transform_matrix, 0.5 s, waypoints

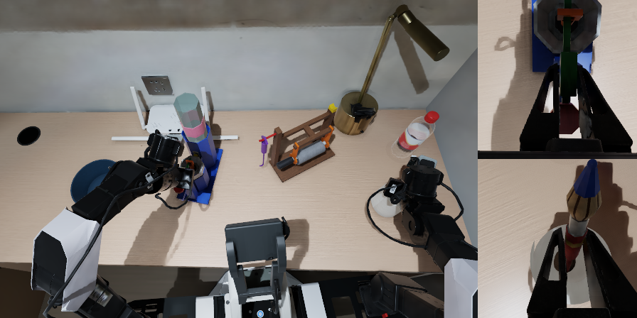R 245 -423 132, 61 -41 -67, -52 -86 5, 13. L 338 163 168, 46 -15 -87, -32 -95 0, 11. Camera 1 15 851, 47 -1 -88, -12 -99 -5
right matrix: 0.598 -0.516 0.613 0.245 -0.317 -0.855 -0.410 -0.423 0.736 0.051 -0.675 0.132; gripper: 0.013
left matrix: 0.830 -0.315 0.461 0.338 -0.275 -0.949 -0.154 0.163 0.486 0.002 -0.874 0.168; gripper: 0.011

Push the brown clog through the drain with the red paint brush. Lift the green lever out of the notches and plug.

right matrix: 0.601 -0.481 0.639 0.256 -0.274 -0.874 -0.401 -0.423 0.751 0.066 -0.657 0.214; gripper: 0.000
left matrix: 0.854 -0.301 0.423 0.307 -0.269 -0.954 -0.136 0.173 0.445 0.003 -0.896 0.180; gripper: 0.000
